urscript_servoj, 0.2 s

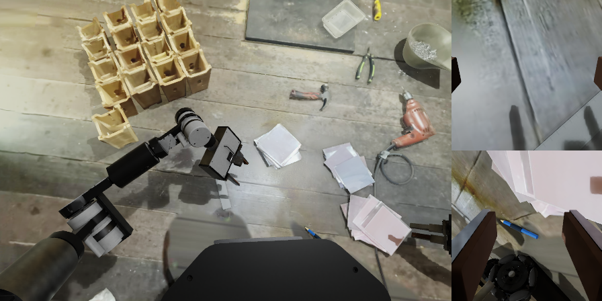R joints 61 -52 -64 -97 92 85 28, 188 -503 124, 20 70 -68, -67 -41 -62, 36. L joints -119 -91 147 -80 -60 80 57, 400 41 110, -34 -54 -77, -90 43 10, 74. Camera 222 126 945, 29 -4 -96, -4 -100 3
servoj([1.0724, -0.8989, -1.1223, -1.6914, 1.6094, 1.4850, 0.4881]) # right
rq_move(130) # right
servoj([-2.0845, -1.5908, 2.5724, -1.4005, -1.0539, 1.4000, 1.0019]) # left
rq_move(0) # left

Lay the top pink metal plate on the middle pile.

rq_move(131) # right
servoj([-2.0850, -1.5933, 2.5708, -1.4004, -1.0454, 1.4026, 0.9894]) # left
